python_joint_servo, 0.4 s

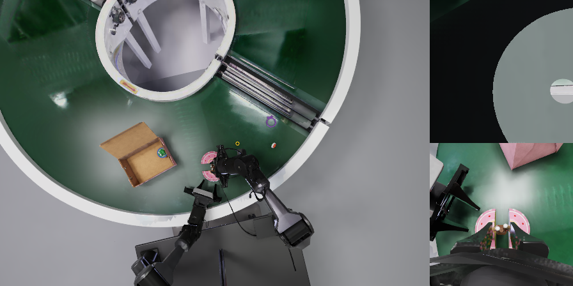R joints 22 105 -73 35 57 101, 328 -72 102, 6 52 -85, 99 -14 -2, 27. L joints -62 107 -40 -47 -31 23, 256 -32 27, 74 -45 -51, 53 85 2, 48. Camera 380 -85 1189, 4 -2 -100, -26 -97 1
right.servo_j([0.388, 1.824, -1.278, 0.614, 0.986, 1.761])
right.gripper.move(0.027)
left.servo_j([-1.090, 1.862, -0.695, -0.815, -0.539, 0.399])
left.gripper.move(0.048)

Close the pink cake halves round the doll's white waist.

right.servo_j([0.394, 1.850, -1.264, 0.612, 0.942, 1.741])
right.gripper.move(0.022)
left.servo_j([-1.046, 1.908, -0.734, -0.746, -0.528, 0.369])
